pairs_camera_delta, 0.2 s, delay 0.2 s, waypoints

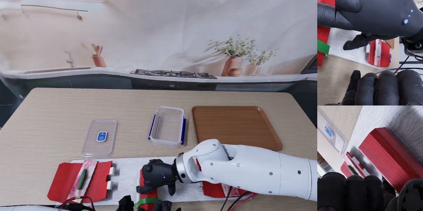R -14 266 615, -3 63 78, 100 5 0, 89, tips -42 -97 208, -33 -212 200, -10 -146 111, 0 -145 100, 18 -139 91. L 9 290 527, 4 7 100, 100 5 -5, 91, tips -25 87 210, -16 203 208, -2 137 116, 12 137 103, 26 136 94. Camera 698, 0 -69 -72

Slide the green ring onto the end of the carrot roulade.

R: position x=+16 y=+14 z=+17 rotation rx=-0.1 ry=+2.0 rz=-0.9 grip=-1 thumb thumb_x=+0 thumb_y=+0 thumb_z=+0 index index_x=-1 index_y=-1 index_z=+0 | L: position x=-2 y=+1 z=-3 rotation rx=-0.6 ry=+0.2 rz=+0.0 grip=+2 thumb thumb_x=+0 thumb_y=+0 thumb_z=+0 index index_x=+0 index_y=+0 index_z=+0 little little_x=+0 little_y=+0 little_z=+0
